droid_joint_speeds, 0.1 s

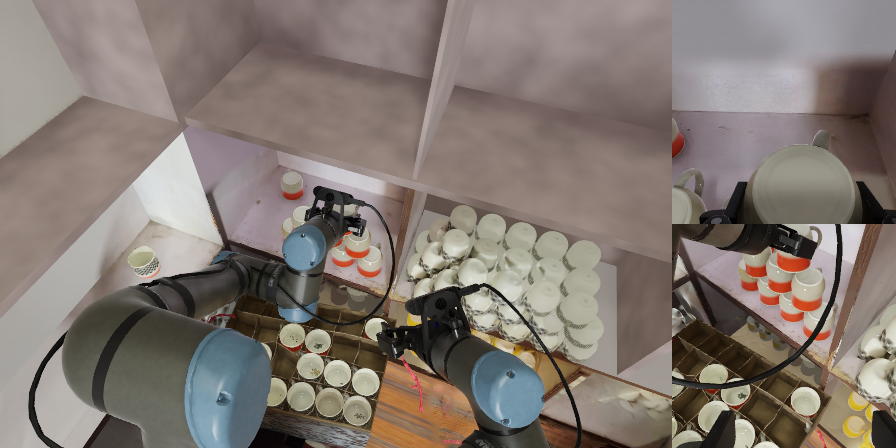R joints -41 -75 -131 -20 83 8, 454 -40 273, 56 43 -71, 61 -80 0, 87. L joints -90 -115 -111 9 89 1, 728 163 190, 81 -4 -58, -4 -100 0, 68. Camera 80 -20 1002, 59 19 -78, 30 -95 0

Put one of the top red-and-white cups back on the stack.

[0.00, 0.00, 0.00, 0.00, 0.00, 0.00, 0.00, 0.00, -0.04, 0.00, 0.04, 0.00, 0.00, 0.50]
